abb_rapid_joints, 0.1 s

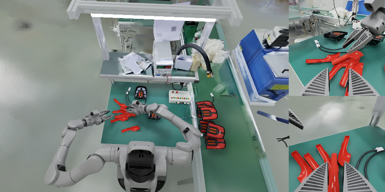R joints -37 -34 -53 -117 42 -56 10, 479 153 70, 30 71 -64, 92 -39 0, 35. L joints 125 52 -41 -119 -39 16 -47, 401 296 107, 58 -62 -53, -73 -68 0, 45. Camera -165 -12 1384, 51 2 -86, 5 -100 1
T_ROB_R: MoveAbsJ [-36.6,-34.1,-52.6,-117.2,42.3,-55.7,10.0], vmax, fine, tool0;
T_ROB_R: g_MoveTo 35.1;
T_ROB_L: MoveAbsJ [124.9,52.0,-40.8,-119.2,-38.9,16.0,-47.1], vmax, fine, tool0;
T_ROB_L: g_MoveTo 44.7;

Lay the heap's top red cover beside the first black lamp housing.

T_ROB_R: MoveAbsJ [-35.3,-33.5,-53.4,-116.0,41.8,-55.4,11.3], vmax, fine, tool0;
T_ROB_R: g_MoveTo 36.5;
T_ROB_L: MoveAbsJ [125.5,51.9,-41.4,-118.4,-38.4,14.9,-48.8], vmax, fine, tool0;
T_ROB_L: g_MoveTo 45.5;
